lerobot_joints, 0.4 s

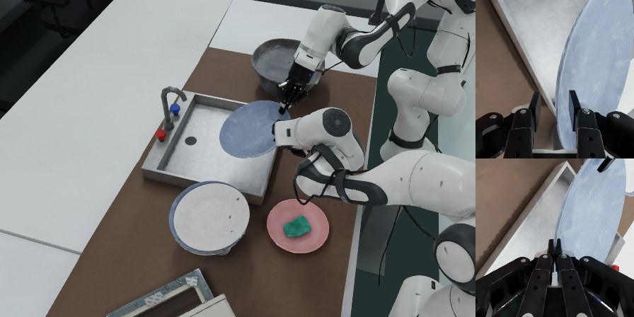R joints 70 -40 -47 -146 -18 144 -97, 446 -176 247, 26 46 -85, 65 57 51, 4. L joints -10 -15 -42 -135 -21 161 -102, 420 -45 240, 42 -43 -80, 81 -23 55, 32. Camera 301 799 1192, 19 -60 -77, -96 -29 0
{"right_j1.pos": 69.9, "right_j2.pos": -40.0, "right_j3.pos": -46.6, "right_j4.pos": -145.6, "right_j5.pos": -17.5, "right_j6.pos": 144.3, "right_j7.pos": -97.4, "right_grip.pos": 5, "left_j1.pos": -10.2, "left_j2.pos": -14.8, "left_j3.pos": -42.0, "left_j4.pos": -134.9, "left_j5.pos": -20.9, "left_j6.pos": 161.0, "left_j7.pos": -102.1, "left_grip.pos": 36}

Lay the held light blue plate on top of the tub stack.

{"right_j1.pos": 69.7, "right_j2.pos": -40.0, "right_j3.pos": -46.4, "right_j4.pos": -145.7, "right_j5.pos": -17.4, "right_j6.pos": 144.1, "right_j7.pos": -97.4, "right_grip.pos": 0, "left_j1.pos": -9.6, "left_j2.pos": -14.7, "left_j3.pos": -42.5, "left_j4.pos": -134.7, "left_j5.pos": -19.9, "left_j6.pos": 161.0, "left_j7.pos": -103.0, "left_grip.pos": 0}
